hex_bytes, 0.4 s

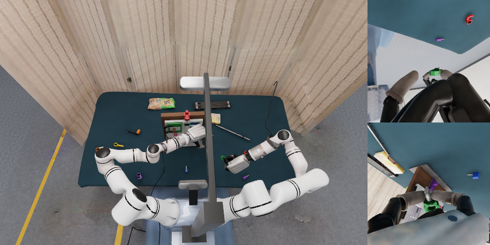R 238 1053 393, -42 68 59, -56 31 -76, 8, tips 15 97 111, 5 111 147, -8 78 94, -25 82 77, -43 76 77. L 124 1004 468, 58 72 -38, 74 -28 61, 32, tips 19 94 118, 44 121 142, 34 75 79, 51 74 70, 61 80 51. Camera 1255, 0 86 51, 100 0 0

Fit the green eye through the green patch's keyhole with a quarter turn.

69482184188B7F5A18FFF80080080080080080080080080080080080080080080074583C83B7F15FA7819F8800800800800800800800800800800800800800800800
